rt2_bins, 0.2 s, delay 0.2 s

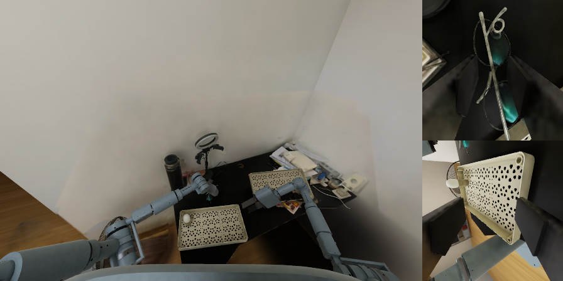R 441 -196 114, -10 79 -61, 7 -60 -80, 60. L 584 14 59, 36 -22 -91, -53 -85 -1, 33. Base. Camera 22 0 875, 82 1 -57, 1 -100 -1

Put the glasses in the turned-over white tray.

0 128 128 128 128 128 128 83 89 128 137 128 127 128 173 128 128 128
